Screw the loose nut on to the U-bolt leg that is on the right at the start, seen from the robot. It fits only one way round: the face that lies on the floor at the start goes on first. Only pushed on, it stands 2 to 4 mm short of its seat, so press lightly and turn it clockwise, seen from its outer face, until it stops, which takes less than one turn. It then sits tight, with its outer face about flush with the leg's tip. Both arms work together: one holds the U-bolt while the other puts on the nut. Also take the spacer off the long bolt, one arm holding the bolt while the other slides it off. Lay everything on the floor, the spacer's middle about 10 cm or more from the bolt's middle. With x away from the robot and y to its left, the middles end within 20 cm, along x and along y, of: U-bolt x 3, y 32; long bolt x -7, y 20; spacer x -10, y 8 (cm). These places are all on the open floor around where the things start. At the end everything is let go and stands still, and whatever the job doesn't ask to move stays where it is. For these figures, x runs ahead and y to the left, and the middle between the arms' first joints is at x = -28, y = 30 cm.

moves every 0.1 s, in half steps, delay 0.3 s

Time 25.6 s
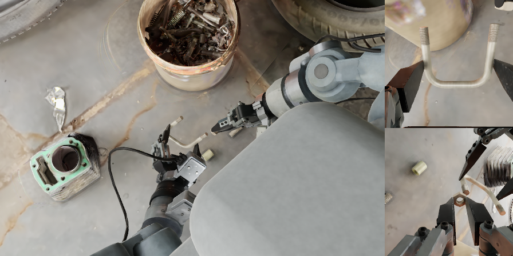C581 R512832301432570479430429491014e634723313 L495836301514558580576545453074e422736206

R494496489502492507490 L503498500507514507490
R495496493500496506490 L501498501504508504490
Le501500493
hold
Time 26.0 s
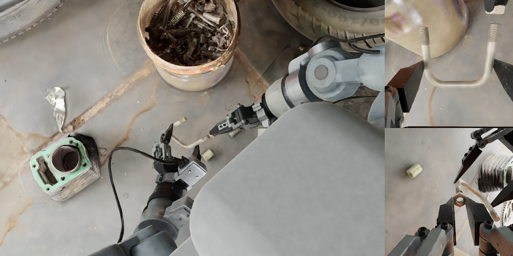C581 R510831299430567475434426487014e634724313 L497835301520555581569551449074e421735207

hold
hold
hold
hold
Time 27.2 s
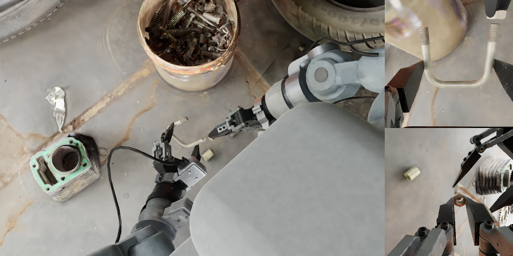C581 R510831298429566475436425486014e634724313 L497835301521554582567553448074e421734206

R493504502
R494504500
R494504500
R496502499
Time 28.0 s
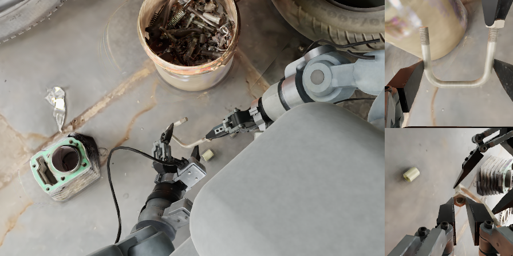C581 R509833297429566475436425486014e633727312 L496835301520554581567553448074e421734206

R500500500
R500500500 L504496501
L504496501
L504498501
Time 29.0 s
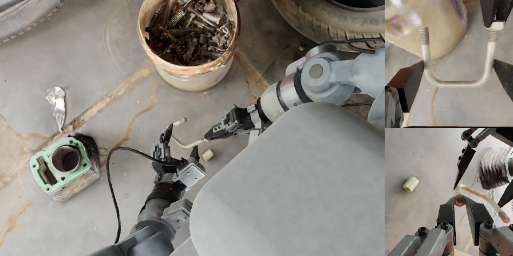C581 R508834297429566475430430515014e633728309 L496836301520554581567553448074e421734206

R500500500431564476490
R500498500429564475490
R500498500435560477490
R501498501443554479490
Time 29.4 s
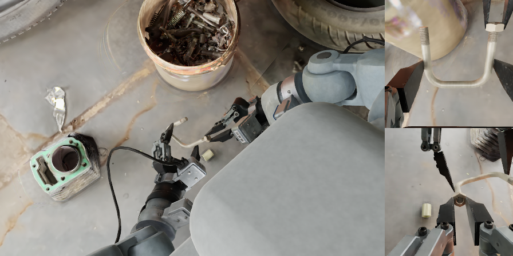C581 R508834297429565475444468576014e634731302 L496836301520554582567553448074e421734206

R500498500449548482490
R499498501452544485490
R497500500455542484490
R500500500500500500490
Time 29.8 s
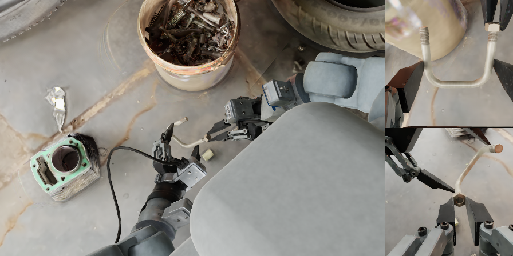C581 R508834297429566475481517597014e634734293 L497835301521554582567553448074e421734206

R500500500500500500490
R501500499486510495490
R499500499494506498490
hold
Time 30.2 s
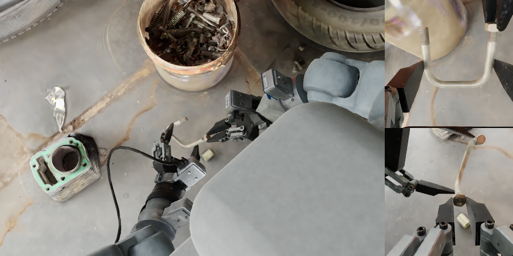C581 R508834297429566475499535594015e633736288 L496836301521554582567553448074e421734206

hold
hold
hold
R500500500500500500521
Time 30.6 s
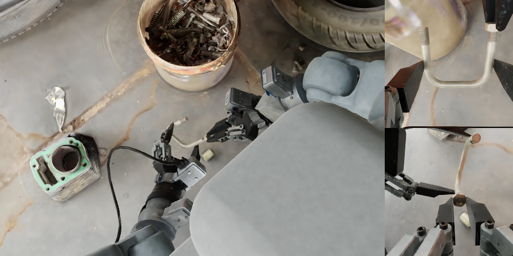C581 R508834297429566475503538592015e633736287 L496836301521554582567553448074e421734206

R500500500500500500521
R500500500500500500518
R500500500500500500505 L496504496
L496504496
L497504497
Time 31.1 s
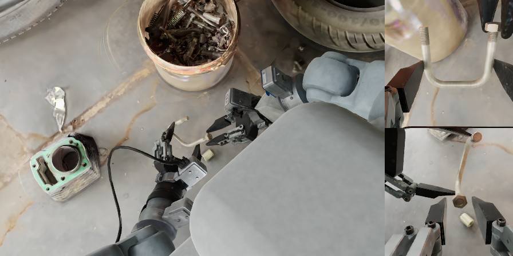C581 R508834297429566475503538592032e633736287 L497835301521554582568552448074e421734206

L497504497
R512490505 L497502497
R523480507
R538466518 L497504497496498499490
R548456521 L494506498491494498490
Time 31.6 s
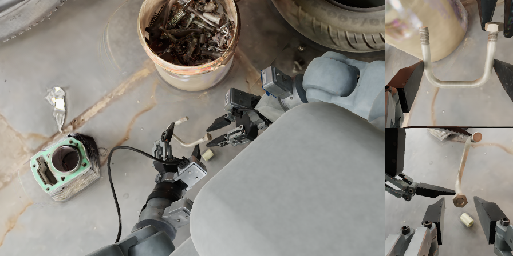C581 R509834297429566475503539592035e634735287 L497835301521554582567553448074e421734206

R545460521 L494502500491494498490
R545464524 L494504500489490498490
R550466531 L490508499483486498490
R553470534 L493506499481488497490
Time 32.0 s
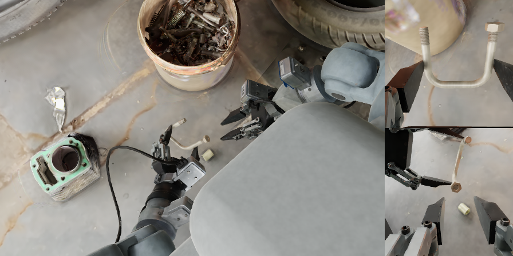C581 R517827300429566475503539592035e639728288 L496837300519557580569550448074e421734206

R553478536 L496504499483488495490
R556484542 L493506499483486495490
R557490545 L494506500483488495490
R533496526e508474518 L496508499480486496490
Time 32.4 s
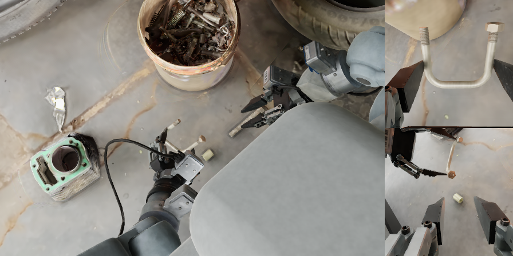C581 R527821306429565475503539592035e645718290 L493839299513567573574542448074e421734206

R510500509e502488513 L493510499474482496490
L492510501473480495490
L493510502476480494490
L490512499474480496490
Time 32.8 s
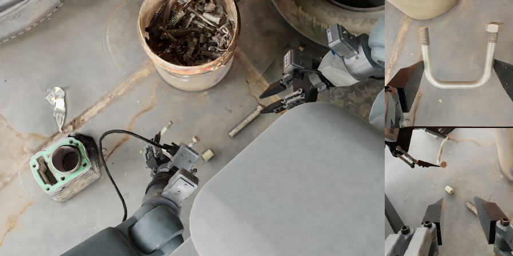C581 R535819312429566475503538592035e647712293 L490843297506578562581532451074e422735207

L489516498473480495490
L485516502474480496490e503500545
L482516500474480496490e499496555
L479516503474482499490
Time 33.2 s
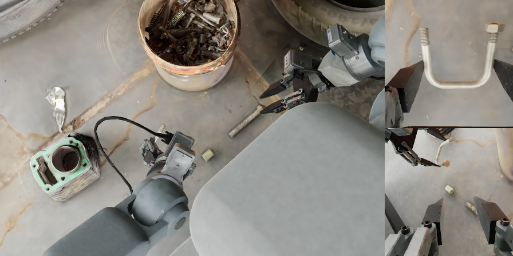C581 R535819312429566475503538592035e647711293 L487846295501590544589520458074e424738210

L476520503474480499490
L480522504474480496490e495474581
L473524503473482497490e494466588
L472524505480488501490
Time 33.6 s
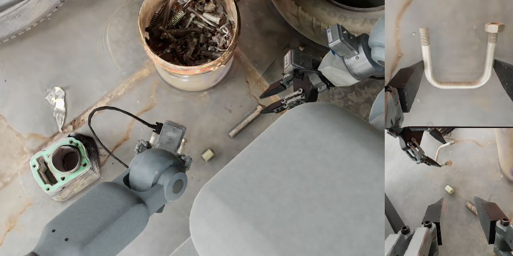C581 R535819312429566475503538592035e647711293 L485850293499597525595508469074e425738219

L479524506489492504490
L490522499492494501490e505486539
L497518500493496499490e500478545
L489514504496498502490
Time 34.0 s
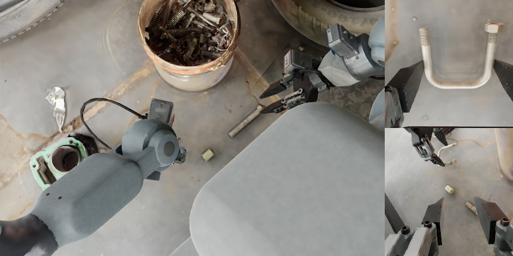C581 R535819312429566475503538592035e647711293 L481855293499600508598502480074e425734232

L492514503494496500490
L497514500493496499490e505482537
L499514501496496499490e504476544
L490506505
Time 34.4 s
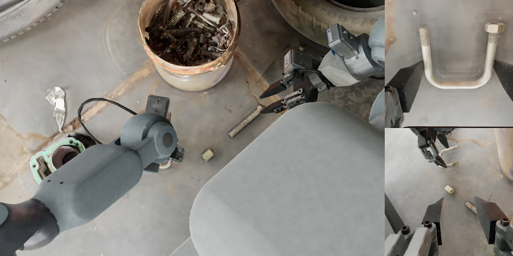C581 R535819312429566475503538592035e647711293 L480859292500600503599501483074e426732239

L490502502
hold
hold
hold
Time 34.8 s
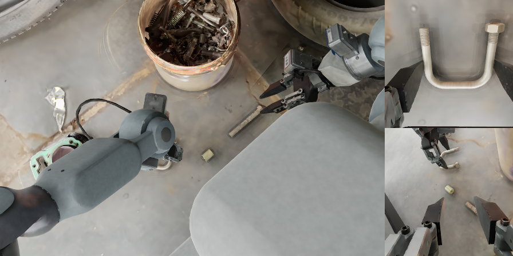C581 R535819312429566475503538592035e647711293 L480861292500600500599500485074e427729244

hold
L501500501500500500519
L501500501500500500519
L501500501500500500517
L500500500500500500506
hold
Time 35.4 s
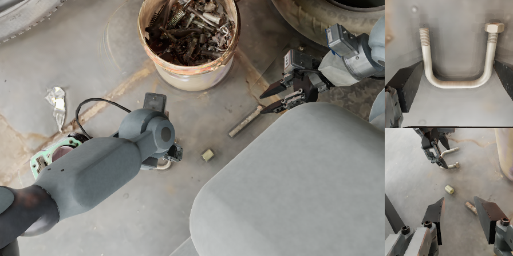C581 R535819312429566475503538592035e647711293 L480861292500600500599500485080e427729244

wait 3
L500478500
L500456500
L500420503e468444512
L503396503e461426517
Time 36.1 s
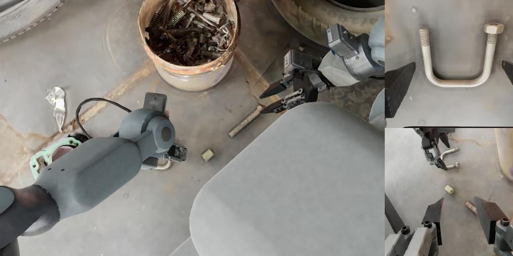C581 R535819312429566475503538592035e647711293 L480860292500600500599500485091e426728244

L500430506
L503478500
L502500494
hold
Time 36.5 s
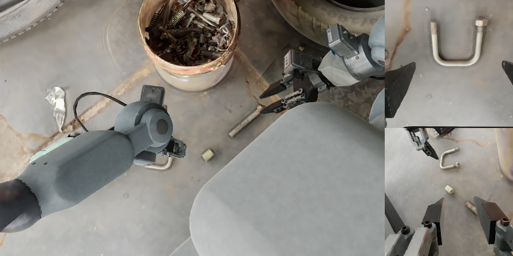C581 R535819312429566475503538592035e647711293 L480845293500600500599500485092e421719246

hold
hold
hold
hold
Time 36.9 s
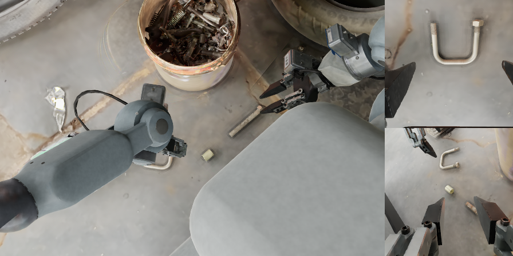C581 R535819312429566475503538592035e647711293 L480843293500600500599500485092e420718246

hold
hold
hold
hold
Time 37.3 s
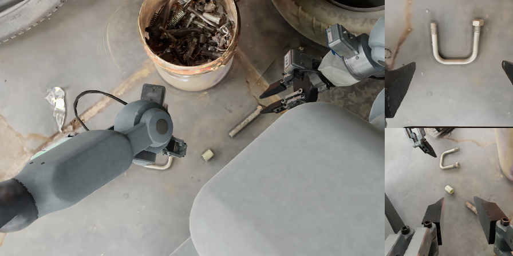C581 R535819312429566475503538592035e647711293 L480843292500600500599500485092e420718246

hold
hold
hold
hold
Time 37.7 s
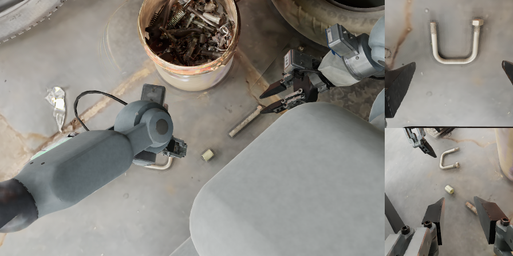C581 R535819312429566475503538592035e647711293 L480844292500600500599500485092e420718246

done
